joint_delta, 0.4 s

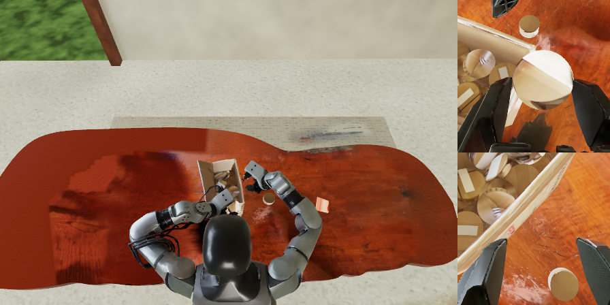R joints -86 -49 48 15 53 62 32, 383 -75 162, 39 46 -80, 78 -63 2, 55. L joints -81 67 -55 -30 -100 49 14, 266 3 180, 37 -66 -65, -87 -49 1, 49. Camera -127 -7 1117, 57 2 -82, 2 -100 -2

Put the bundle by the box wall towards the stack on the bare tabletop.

R472501524519472464559499 L586502497411530440584493
